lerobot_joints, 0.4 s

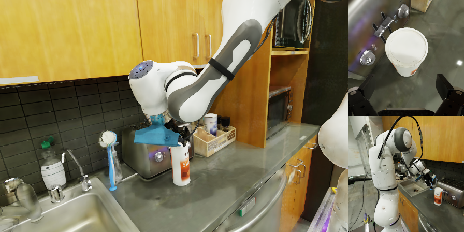R joints -26 0 50 -133 -45 127 114, 513 104 200, 27 -49 -83, -88 -48 -1, 87. Camera 19 512 485, 73 -63 -26, -66 -75 -7
{"j1.pos": -26.3, "j2.pos": -0.3, "j3.pos": 50.1, "j4.pos": -133.2, "j5.pos": -44.7, "j6.pos": 127.2, "j7.pos": 114.2, "grip.pos": 100}

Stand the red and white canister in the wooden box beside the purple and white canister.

{"j1.pos": -27.1, "j2.pos": 0.3, "j3.pos": 51.1, "j4.pos": -132.3, "j5.pos": -45.4, "j6.pos": 125.6, "j7.pos": 114.9, "grip.pos": 100}
